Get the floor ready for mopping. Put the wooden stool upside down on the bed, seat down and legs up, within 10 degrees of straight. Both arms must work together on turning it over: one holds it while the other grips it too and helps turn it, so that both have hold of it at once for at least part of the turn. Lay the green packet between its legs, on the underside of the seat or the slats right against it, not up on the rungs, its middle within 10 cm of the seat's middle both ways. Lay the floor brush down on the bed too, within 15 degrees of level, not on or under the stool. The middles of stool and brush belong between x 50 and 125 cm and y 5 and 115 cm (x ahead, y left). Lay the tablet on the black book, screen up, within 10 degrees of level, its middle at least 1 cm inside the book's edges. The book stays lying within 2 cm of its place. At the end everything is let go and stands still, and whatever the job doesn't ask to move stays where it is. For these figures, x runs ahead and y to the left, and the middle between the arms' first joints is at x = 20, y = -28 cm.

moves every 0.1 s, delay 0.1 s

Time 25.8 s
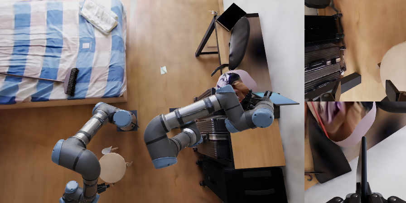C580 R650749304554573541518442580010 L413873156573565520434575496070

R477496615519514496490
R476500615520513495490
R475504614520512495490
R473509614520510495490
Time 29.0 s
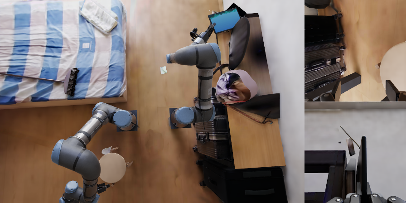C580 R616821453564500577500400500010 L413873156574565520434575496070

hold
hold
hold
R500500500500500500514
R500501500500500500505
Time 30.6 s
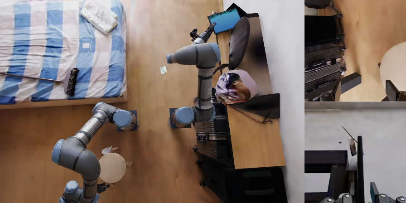C580 R616822453564500577500400500028 L412874156574565519435576497070

R465498461 L454542541495517488500
R452495459501496500509 L442552551494521485500
R441492459501493500509 L434558558494524483500
R433489463500490500517 L429562563493526481500
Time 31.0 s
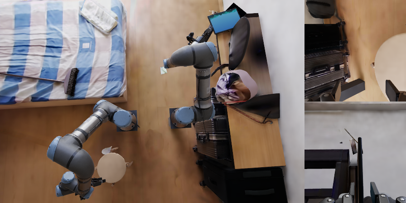C580 R608822445564500577500400500028 L402882164581558507442581502070

R429487466500488500517 L427564565493527481500
R438488472500489500513 L426565566493527480500
R448490477500491500512 L425566566492527480500
R465493484500494500505 L432570562491527477500
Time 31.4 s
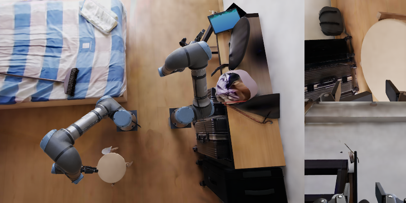C580 R590819436556500583500400500045 L382899181589542483459591509070

R478495490500496500500 L439575558490526474500
R488497494 L465573541489521471500
R494498497 L487570525488516470500
R497498498 L504556510489510474500
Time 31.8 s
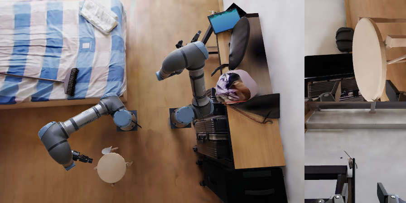C580 R585818434553500585499400500048 L369916193591520463482598507070

R499499499 L513543501491506479500
L512528498494503486500
L509517498497502492500
L506509498498501496500
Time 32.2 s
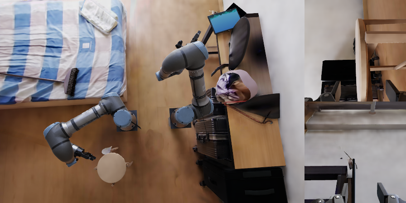C580 R585818434553500585499400500048 L372926194590502457498600501070

L503505499
L502502499
L501501500
L501501500
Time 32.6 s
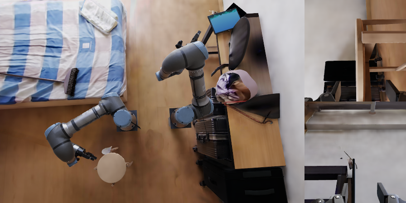C580 R585818433553500585499400500048 L372927194590500457500600500070

hold
L512500492
L523498484500498499500
L540498476500498500487
L552497470500498500487
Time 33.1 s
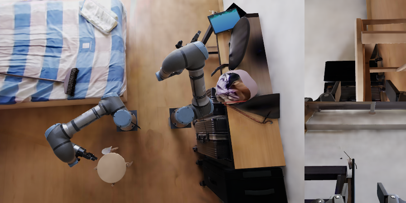C580 R585818433553500585500400500048 L376927192590500457500600500070

L551497471500499500481
L548497475500499500481
L534498482500500500489
L522498489500500500494
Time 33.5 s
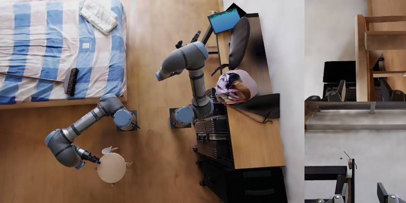C580 R585818433553500585500400500048 L388927185591500458501600500053

L512498494500500500460
L505498497500500500460
L502498498500500501460
L501498498500500501460
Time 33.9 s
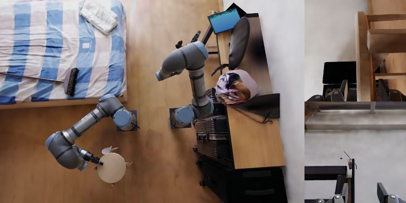C580 R585818433553500585500400500048 L390926184591499458501600500045

L500499499500500501460
L500499499500500500476
L500499499499499500481
L500499499499499500481
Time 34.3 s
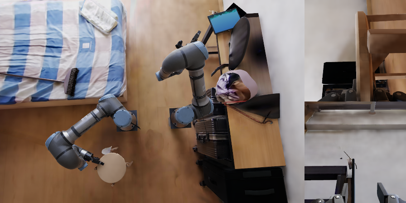C580 R585818433553500585500400500048 L391926184591500458500600501019

L498493500501500503481
L497487501503501505490
L495478502505503509490
L492469503506504512490
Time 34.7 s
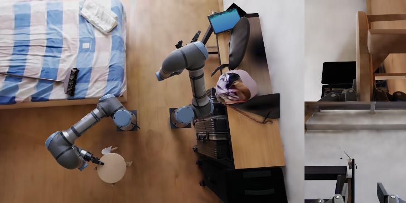C580 R585818433553500585500400500048 L390925184591503458498600502019

L490462504508506515490
L488457504509506516490
L486452505510508518490
L485448507511509518490
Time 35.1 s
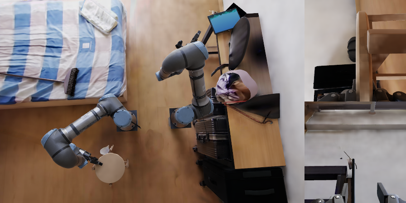C580 R585818433553500585500400500048 L388917185588514455488599508020

L481443509513511519490
L477439512514513520490
L470431518518518520490
L463424523520523521490
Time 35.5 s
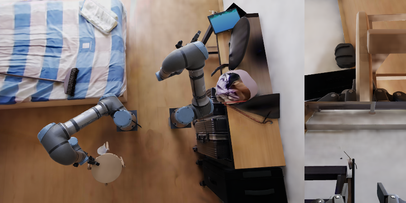C580 R585818433553500585500400500048 L384903187579535450472594521020

L456420529522529519490
L451419534524533517490
L447419538524536516490
L445419540524537515490
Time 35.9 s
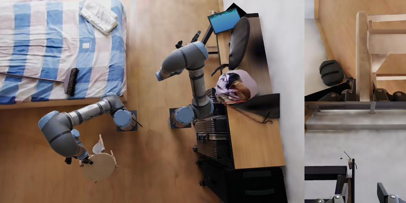C580 R585818433553500585500400500048 L375887193563554444465584543020

L445420543524538514490
L446420546523539513490
L448421553523540512490
L450422559522540512490
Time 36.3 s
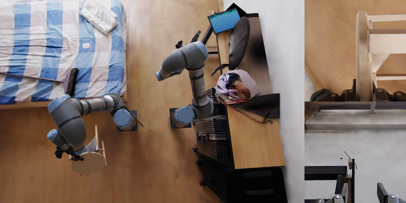C580 R585818433553500585500400500048 L360866205534574442476566571020

L453424568521541510490
L457426576520541508490
L462430585519542506490
L467434592517541505490
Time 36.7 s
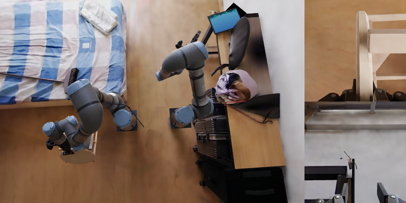C580 R585818433553500585500400500048 L350850219512585449494552585019

L474440599515541503490
L478443603513540502490
L484449608510538500490
L488454610508537499490
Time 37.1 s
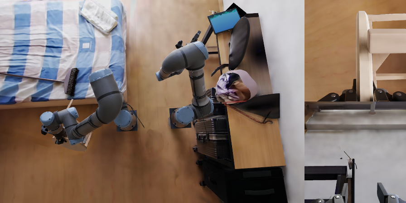C580 R585818433553500585500400500048 L342834245493592461527540588019

L492458613507536498490
L495461614506535498490
L498463615505535497490
L501465615505535497490
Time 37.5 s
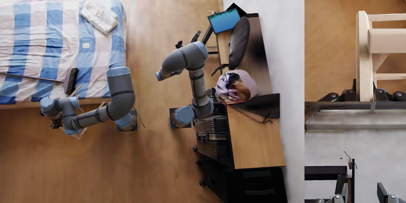C580 R585818433553500585500400500048 L340825272484594470552534578019

L505467615504534497490
L508468616504534497490
L512471616504533497490
L515473616504532496490
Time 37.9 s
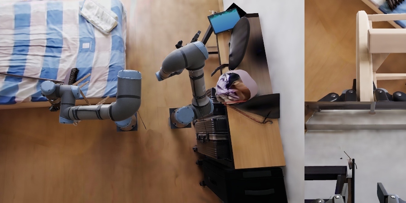C580 R585818433553500585500400500048 L341818299480596479573529561019

R488502503499496497500 L520476616503532496490
R476504505499492494500 L523478616503531495490
R454509510497483489500 L528481615502530495490
R435512514496477485500 L531483615502530495490
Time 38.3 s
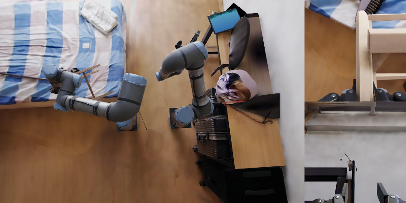C580 R583818434550499586497400501048 L345813323479597486586525543019

R419515516495471480500 L536486614502529495490
R407517516495467477500 L539488613502528494490
R401518512496464475500 L543491612502527494490
R397518508497462475500 L546493611501526494490
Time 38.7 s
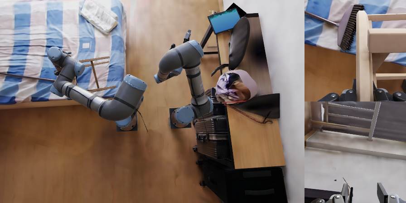C580 R565821438530497595482402502048 L353810351481598492595520522019

R396518501499462474500 L550495610501525494490
R395517495500461474500 L552496609500525494490
R396515486503462474500 L554497608500524494490
R397514480505461474500 L555498607500524494490
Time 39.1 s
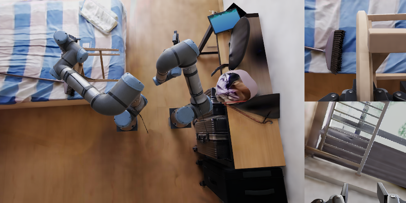C580 R540826439498496600462408495048 L364809377485599496599515501019

R399512472507462475500 L555499607500524494490
R401511466509462475500 L555499607500524494490
R403509458512462476500 L555499607500524493490
R404508452513462476500 L555499607500524493490
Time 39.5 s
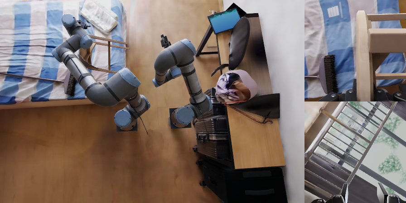C580 R513829432462495592447420473048 L378809406490600498597509479019

R407506445515462477500 L556499607500524493490
R409505439517462478500 L556499607500524493490
R416504439517464481500 L553499600500522494490
R423503440516467483500 L549499593500521495490
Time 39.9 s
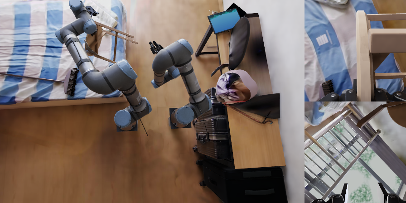C580 R491830419434495575445435447048 L391809431496600499592503460019

R438503449514473486500 L540499576500517496490
R451502459511478489500 L533499561500514497490
R468502472507485493500 L522499540500509498490
R480500483504491496500 L514499525500505498490
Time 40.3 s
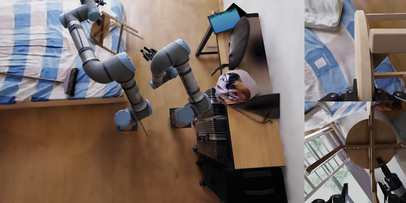C580 R476831408419496558453448429048 L400809449499600499585500448019

R489499491503495498500 L508498514500503499490
R495499496 L504498507
R497499498 L502498504
R499499499 L501498502
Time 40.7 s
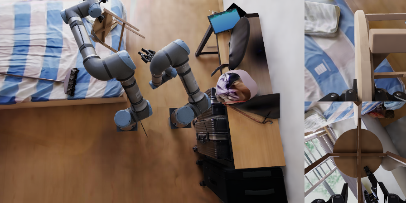C580 R474831406416496554455450426048 L401809452500600499584499446019

L501498502
L501498501
L501498501
R489498507 L501498501
R478498514499500500500 L501498501
R457497528 L501498501
R441495539498501499500 L500498501
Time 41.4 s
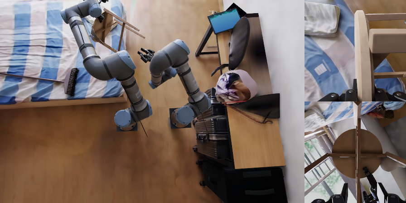C580 R472831407416496554455450426048 L401809452500600499584499446019

R425495549 L500498501
R415494556 L500498501
R414495556 L500498501
R417495554
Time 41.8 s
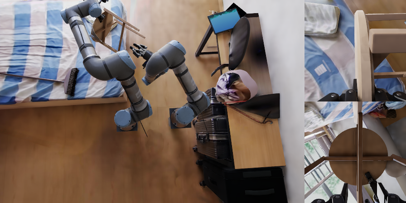C580 R456830418416497555454449427048 L402809452500600499584499446019

R431498544
R445498535
R463499523
R478500514
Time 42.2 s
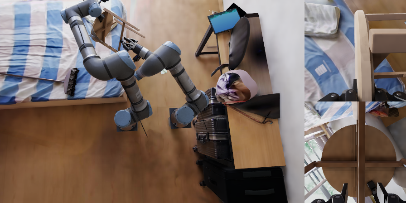C580 R439829429416497555454449427048 L402809452500600499584500446019

R488500507500500500460
R494500503500500500460
R497500501500500500460
R498500501
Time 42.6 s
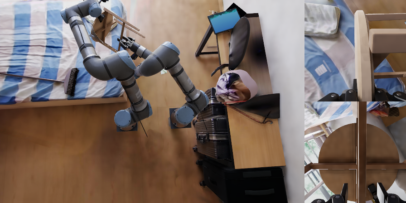C580 R434829431416497555454449427034 L402809452500600499584500446019

R499501500499500500466
R499501500499500500481
R499500500500500500488
R499500500500500500488
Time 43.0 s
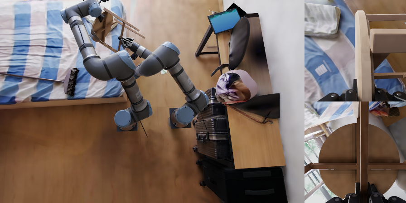C580 R434829432416498555454449427012 L402809452500600499584500446019

R495501499499498495488 L491508496500498495490
R490503498499496491490 L482514493499496491490
R483504497498492483490 L469527488499492483490
R478506495498489477490 L458538483498489476490
R474507494497487472490 L453548479497487471490
R471507493497485469490 L450554476497486468490
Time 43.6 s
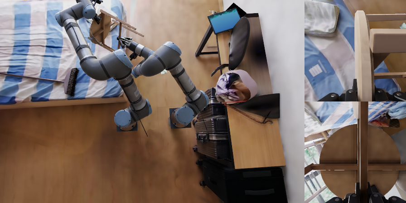C580 R431830431414508550452454425012 L395813450511599499586490450020

R470507493497484467490 L452557474497485466490
R470507492497484466490 L455560472496484465490
R469506492497484467490 L459560471496484465490
R469505491497484467490 L464560471496484465490
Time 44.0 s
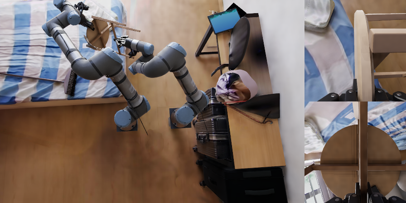C580 R424833430414533539450465420012 L382826444537593500586466462020

R470504491497484467490 L470560470497485465490
R470504491497484468490 L474559470497485465490
R470503491497484468490 L480558470497485465490
R470503491497483468490 L484558470497485465490
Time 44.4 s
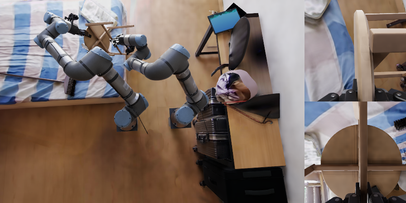C580 R417835429423557527453477415012 L374840437561579505577442473020

R470503491497483467490 L489556470497484465490
R470503491497483467490 L493555471496484465490
R470503490497483467490 L498553471496484465490
R470503490497483467490 L502552471496484464490
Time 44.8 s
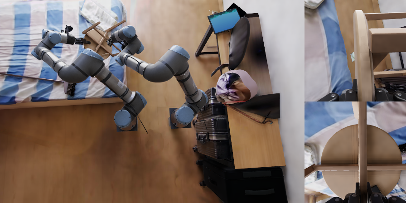C580 R409837427441579515460488409012 L369855429581557513558420485020

R470504489497483467490 L506550472496484464490
R470505489497483466490 L509548473496484464490
R470505489497483466490 L513544474496484464490
R471505489496483466490 L515541475496484464490
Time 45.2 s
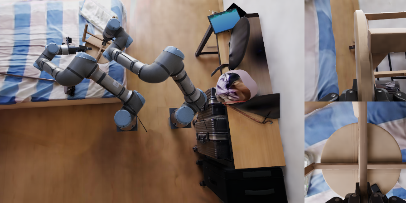C580 R404838426461592508469495405012 L370866423591535522538408492019

R472505490496484468490 L517536478497485466490
R474505490496485470490 L518531480497486469490
R479505491497488476490 L516524485497488475490
R484505492498491481490 L513518488498491480490
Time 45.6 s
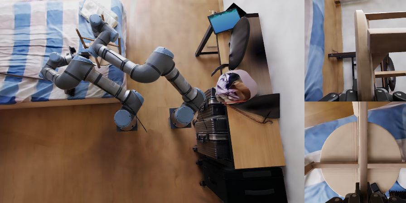C580 R396839425489599501482499402012 L374876417594508534509400498019

R489504494499494488490 L510512492498494486490
R493503495499496492490 L506507495499496491490
R496503496499498496490 L504504497499498495490
R497502497 L503503498499499497490
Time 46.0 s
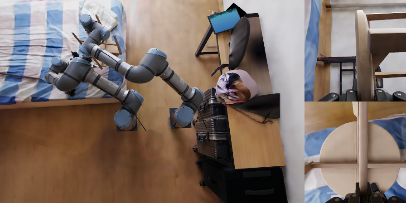C580 R394839424499600500486500401012 L376878415592499539499400499019

R498502497 L502502499
R498502498 L502502499
R498502498 L501501500
R498502498
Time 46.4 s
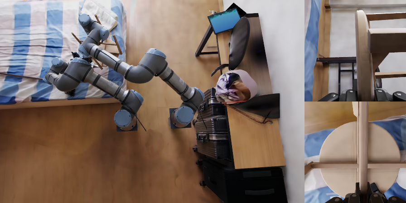C580 R394839424500600500487500401012 L376878415592498539498400499019

R498502498 L501501500500500499529
R498502498 L501501500500500499529
R498502498 L501500500500500499529
R499502498 L501500499500500499529
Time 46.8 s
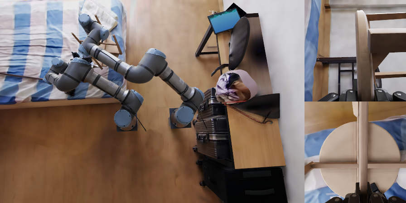C580 R394839424500600500487500401012 L376878415592498539498400499022

R499501498 L489501494500500499526
L477502489500500499509
L455504480
R500498500 L436505471
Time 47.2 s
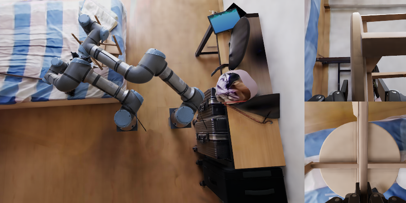C580 R394840423500600499487499401012 L373878414592498539498400499048

R500498500 L428498455498497502500
R500498500 L426490441496495504500
R497508501501494500490 L433479426494492508500
R495518502501488500490 L440470416492489511500
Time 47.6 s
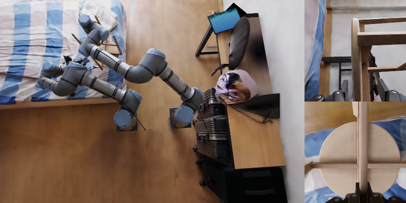C580 R394841423500600499487499401012 L358877405591499541499400500048

R492537504501477500490 L446463409491487513500
R489555506500469500490 L451459406490486514500
R489573506500467500490 L453458404490486515500
R489584506500468500490 L455457403490486515500
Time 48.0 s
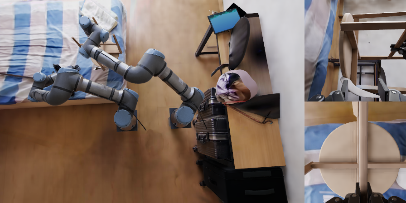C580 R392848424500600500503500400012 L344869384586511549509401507048

R492577504500476500490 L455457403490486515500
R495568502500484500490 L455457403490486515500
R497547501500491500490 L458460409490486514500
R498530500500495500490 L461463415491487513500
